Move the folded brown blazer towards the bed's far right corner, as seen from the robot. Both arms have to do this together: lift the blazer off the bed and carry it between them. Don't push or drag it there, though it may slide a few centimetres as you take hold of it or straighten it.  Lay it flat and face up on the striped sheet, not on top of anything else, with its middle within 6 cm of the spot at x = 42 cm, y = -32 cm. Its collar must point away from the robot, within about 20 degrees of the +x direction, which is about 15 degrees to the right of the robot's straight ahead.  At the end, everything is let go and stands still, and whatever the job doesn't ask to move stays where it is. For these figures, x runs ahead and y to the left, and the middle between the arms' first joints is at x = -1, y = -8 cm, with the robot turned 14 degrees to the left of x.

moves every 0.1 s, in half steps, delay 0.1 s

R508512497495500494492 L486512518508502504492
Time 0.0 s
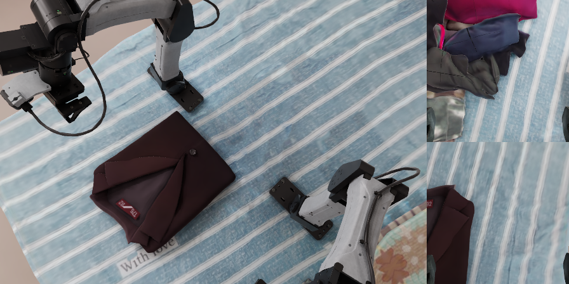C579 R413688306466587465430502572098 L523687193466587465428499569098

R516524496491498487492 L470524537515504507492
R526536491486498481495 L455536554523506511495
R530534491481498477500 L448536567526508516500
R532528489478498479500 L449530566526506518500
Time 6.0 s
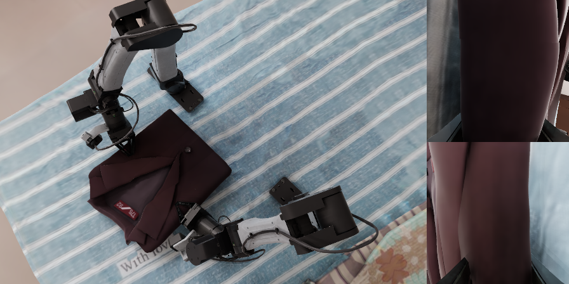C579 R437757290523562425458576550039 L476755251433558547458419540039

R558476488486486473465 L484486522504508505465
R559478490486486473465 L487492519501506504467
R559478490486486473466 L487496517500506503468
R559478490486486473490 L489498515498506501469
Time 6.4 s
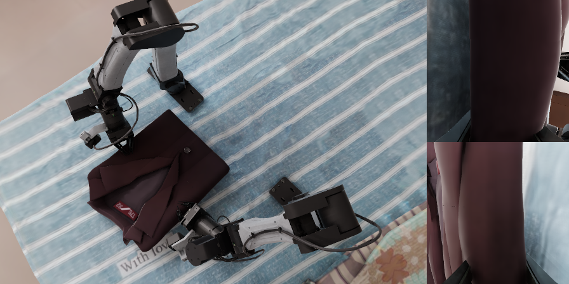C579 R437756290523561424458577549035 L475752252432554549461416539032

R559478490486486473490 L491502514
R559478490486486473490 L491500514
R559478490486486473490 L491502514
R559478490486486473490 L491502514
R559478490487486475490 L491502514
R559478490487486475490 L491502514
R559480490487486475490 L491502514
R559480490487486475490 L491502514
R559480490487486475490 L491502514
R555456490487486475490 L489478513
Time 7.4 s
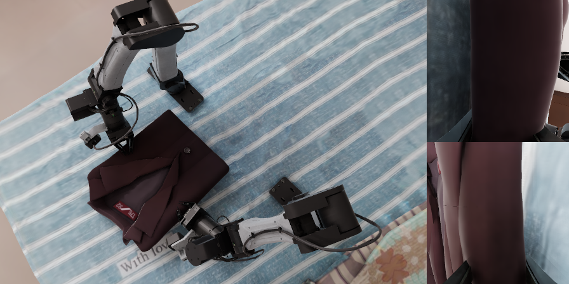C579 R437756290523561424459577549035 L475752252432554549462416539032

R553434491487488475490 L487456512
R528398495487490475490 L461420508497510500490
R503376500488494477469 L437386506500514503490
R480380502486500478471 L415384505499516508471
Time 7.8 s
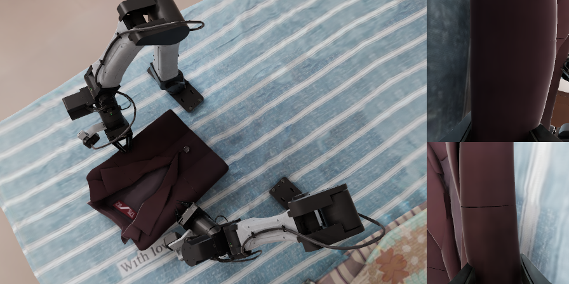C579 R437750289526561425460578549029 L473748253435557550458418539029

R472396505485502479473 L410400508500516510473
R477418509486502478474 L418434512501516504473
R499444506487498475474 L447466511503512500473
R492450506485498479490 L442466515502512503490
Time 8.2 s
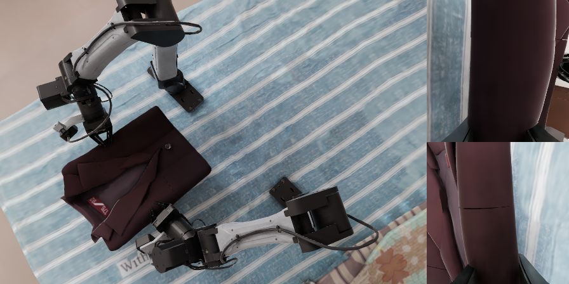C579 R426738291522561424462578551027 L459736253437556553462418542028

R479450508484500482490 L428462517500512507490
R458446510482502486490 L405456519500512510490
R472448505482502488490 L422458515499510513490
R476456508482500488490 L425466519498510511490
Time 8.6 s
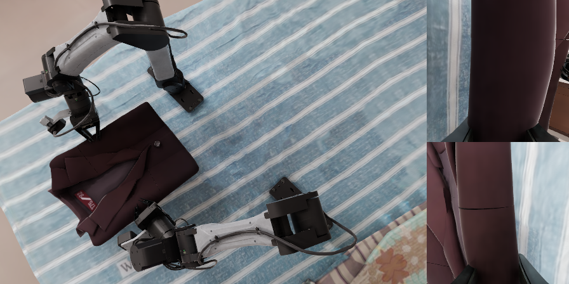C579 R418736295521561424466578553027 L449734255440557556463418543028

R471462511481500487490 L425474522500510507490
R454466516481502487490 L405476526500510507490
R470466509482502488490 L425476522500508510490
R474468512481500491490 L430482526500506510490
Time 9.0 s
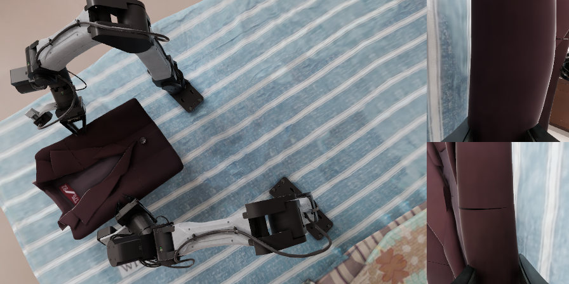C579 R409737299520560423469578554027 L438734258443557559464418545028

R470472517481500491490 L428488530500506510490
R454480521483502490490 L410492535500506510490
R469480515483502490490 L426490531500506510490
R476488515483500490490 L433498531499504508490
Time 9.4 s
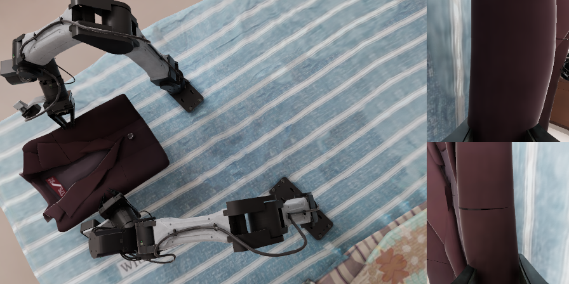C579 R398739305517560422470579554027 L426737263444557561467418546028

R474494519483500490490 L434504535500504507490
R462502525483500490490 L422514542501504509490
R477496519485500489490 L437508536501504509490
R484504516486500491490 L446516534501504509490
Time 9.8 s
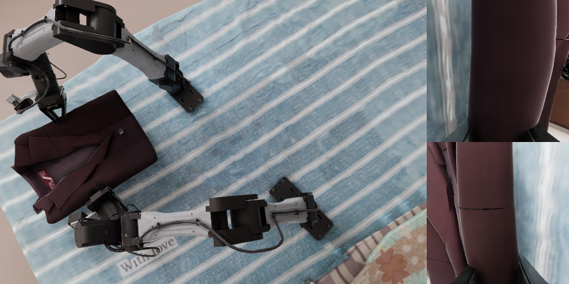C579 R390744310517558421471580553027 L418743267446557561466418547028

R488510514486498491490 L449518532500502510490
R481516514487500492490 L445522533501502512490
R487518512486500491490 L447524533499502513490
R499500506487500492490 L459506525501502512490
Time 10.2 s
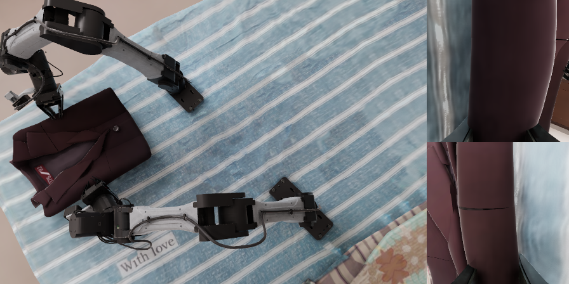C579 R386750313517558420471580552027 L414749270447558562465419547028

R503494498488498494490 L466498517501502514490
R505504496489498495490 L471500518499502513490
R506512495491498494490 L472506515499502513490
R506516495491496494490 L473512517501502512490
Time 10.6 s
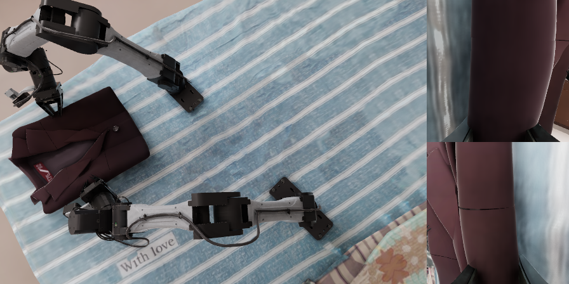C579 R385751315516556419473582551027 L412752271447558562466418547028

R506520495492496496490 L473516517500502510490
R506526495493494497490 L473520517500500510490
R508530494496494498490 L474524519499500508490
R508534494497492500490 L476528522499500508490
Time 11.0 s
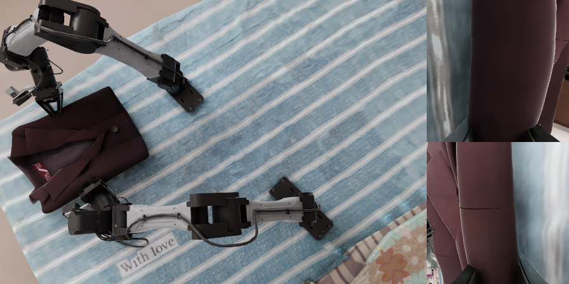C579 R384752316515553417476584549027 L411753271446556563468417546028

R510536493499490498490 L476530522497500507490
R511534495500490500490 L478528521497500507490
R513532493500490500490 L479528522
R514532492503490500490 L481528521
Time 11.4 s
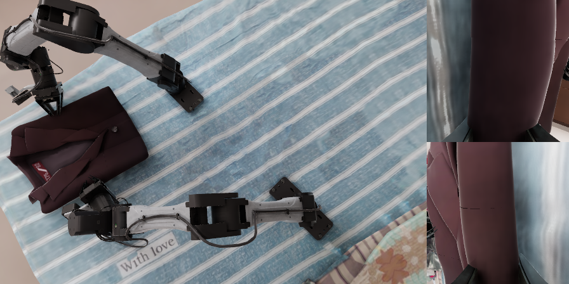C579 R383752316515552416477585548027 L410753271446555564470417546028

R514532492503488500490 L481528521
R514532492502488499490 L481528521
R514532492502488499490 L482528523
R514532492502488499490 L482528523
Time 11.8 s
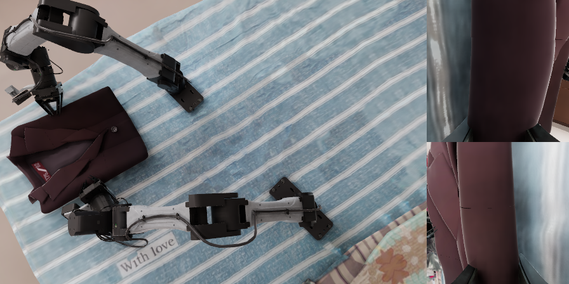C579 R383753316514552416477585548027 L410753271446555564470416546028

R515532494503488500490 L484528522
R517532493503488500490 L484526522
R517532493503488500490 L484526522
R515532494503488500529 L484526519497498502528
R513532498503488500529 L486528518497498502528
